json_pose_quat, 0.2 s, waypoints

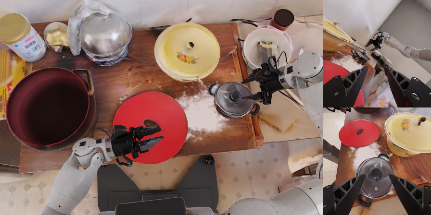R 418 -370 144, 10 56 -82, 98 -17 0, 60. L 286 -31 152, 16 -98 8, -77 -7 64, 42. Camera 113 -24 1032, 29 -3 -96, -10 -99 0
{"right": {"position": [0.418, -0.370, 0.144], "rotation": [0.191, -0.732, -0.613, -0.228], "gripper": 0.060}, "left": {"position": [0.286, -0.031, 0.152], "rotation": [0.638, 0.637, -0.238, 0.362], "gripper": 0.042}}

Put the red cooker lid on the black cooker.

{"right": {"rotation": [0.191, -0.731, -0.614, -0.228], "gripper": 0.061}, "left": {"position": [0.248, -0.010, 0.117], "rotation": [0.689, 0.640, -0.093, 0.326]}}
